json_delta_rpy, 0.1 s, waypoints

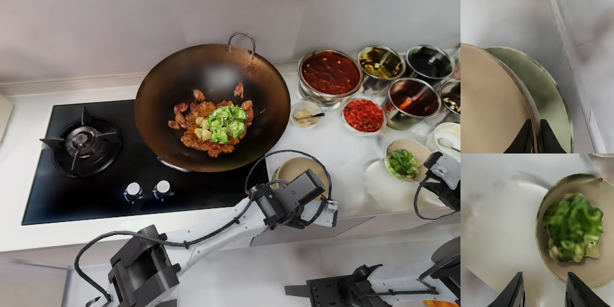R 242 -555 122, 54 13 -83, 64 -71 31, 30. L 221 -216 87, 18 -55 -81, -89 25 -37, 7. Camera 45 3 783, 45 -5 -89, -11 -99 0

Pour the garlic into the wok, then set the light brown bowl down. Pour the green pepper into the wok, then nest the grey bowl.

{"right": {"position": {"x": -0.2, "y": -0.5, "z": 0.3}, "rotation": {"roll": -0.4, "pitch": 0.2, "yaw": 0.1}}, "left": {"position": {"x": -2.9, "y": 4.3, "z": -30.5}, "rotation": {"roll": 1.2, "pitch": 0.2, "yaw": 0.3}, "grip": 0.00}}
